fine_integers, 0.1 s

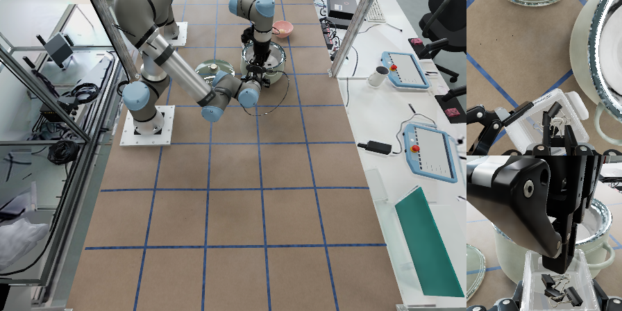R 549 -188 148, 20 87 -46, 97 -22 0, 64. L 555 -170 182, 0 -1 -100, 68 73 0, 18. Camera 429 -1113 1015, 0 48 -88, 100 0 0
54929,-18810,14836,-17535,-13962,-10689,6397,55474,-17021,18234,11482,29193,-66,1808

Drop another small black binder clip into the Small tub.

54949,-18802,14860,-17536,-13959,-10688,2418,55472,-17038,17934,11430,29236,-42,0
